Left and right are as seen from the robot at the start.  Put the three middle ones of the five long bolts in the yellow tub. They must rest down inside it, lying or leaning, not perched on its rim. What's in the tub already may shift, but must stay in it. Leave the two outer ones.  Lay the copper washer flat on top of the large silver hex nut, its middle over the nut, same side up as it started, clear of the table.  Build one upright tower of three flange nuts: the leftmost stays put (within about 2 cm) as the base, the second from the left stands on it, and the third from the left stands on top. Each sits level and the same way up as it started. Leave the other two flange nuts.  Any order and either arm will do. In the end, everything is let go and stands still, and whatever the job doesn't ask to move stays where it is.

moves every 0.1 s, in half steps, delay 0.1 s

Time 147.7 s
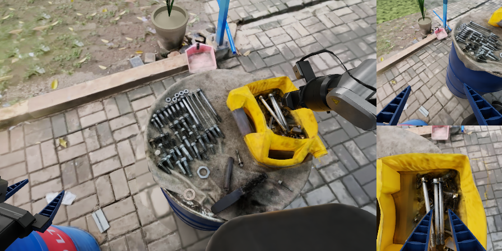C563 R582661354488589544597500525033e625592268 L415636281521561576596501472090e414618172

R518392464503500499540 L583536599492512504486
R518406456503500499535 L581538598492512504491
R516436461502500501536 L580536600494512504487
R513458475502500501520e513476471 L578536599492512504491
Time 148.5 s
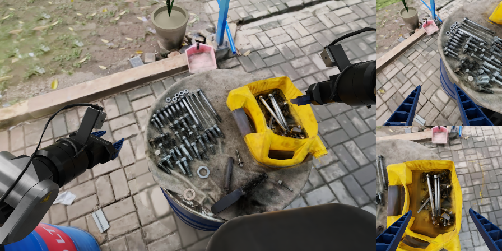C563 R586638344488588545597500526101e630578259 L446652321527570566592501461056e399613218

L582532601493510502486
L582532603493510502490
L582532603493510502487
L578534599494508504492
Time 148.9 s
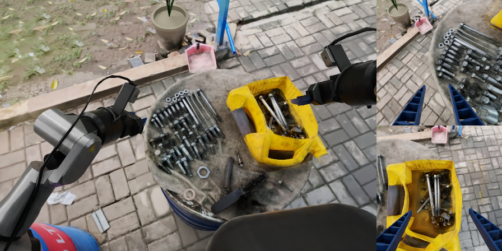C563 R587638344488588545597500526101e630578259 L461660342530574560589500455039e411620245

L577540597494506504490
L578544595495506502493
L573548586496504500494
L567550578
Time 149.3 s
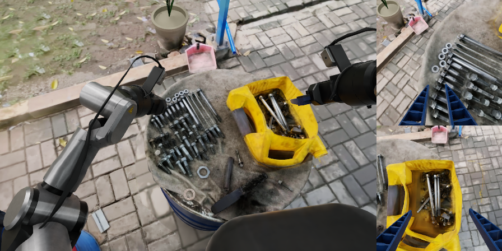C563 R587638344488588545597500526101e630578259 L476669361531577555587500451027e430621263

L548538554
L532524533
L513510517
L506502507
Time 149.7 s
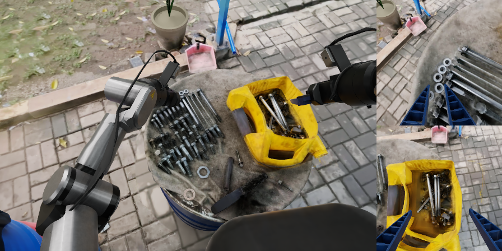C563 R587638344488588545597500526101e630578259 L485677371531578555587500451025e445618272

hold
hold
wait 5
L500510496
L499518491
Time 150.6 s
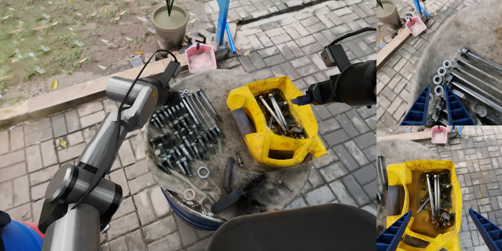C563 R587638344488588545597499526101e630578259 L485677372531578555587500451025e446618272

L497526490
L498524495
L499520497
L499516497
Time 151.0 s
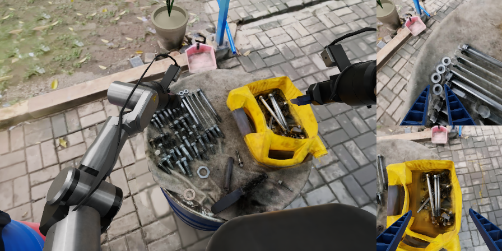C563 R587638344488588545597499526101e630578259 L485680371531577555587500451025e446620271

L497510497500502500484
L497506497500502500484
L496504499498500499491
L496504499497498501492
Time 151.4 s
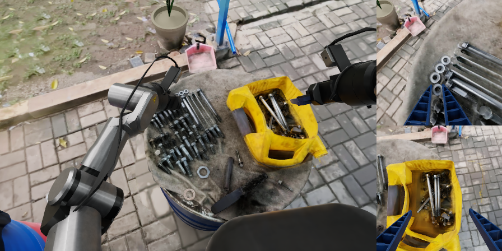C563 R587638344488588545597499526101e630578259 L486681371532577555586500449017e446620271

L496504499499498502492
L499504497499500502492
L499496497
L497488497
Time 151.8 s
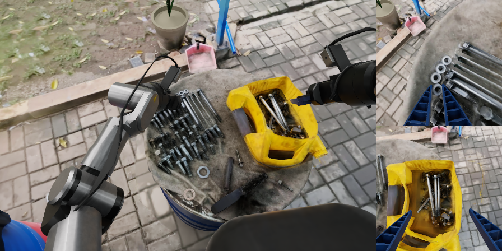C563 R587638344488588545597499526101e630578259 L486681371531578555587500450017e446620271

L496480499
L498478499
L491488507
L483498513
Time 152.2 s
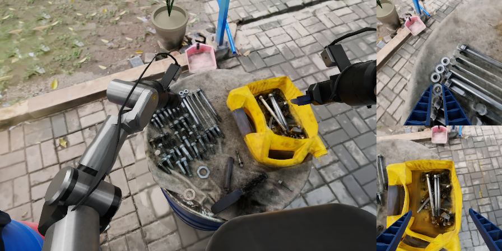C563 R587638344488588545597499526101e630578259 L485678371531578554586500450017e445619271

L480502514
L482500515
L490498509
L497498503
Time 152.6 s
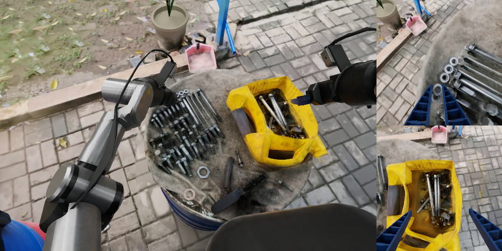C563 R587638344488588545597499526101e630578259 L481678373531578554587501450017e446617273

hold
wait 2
L494500493
L488500485
L484508481
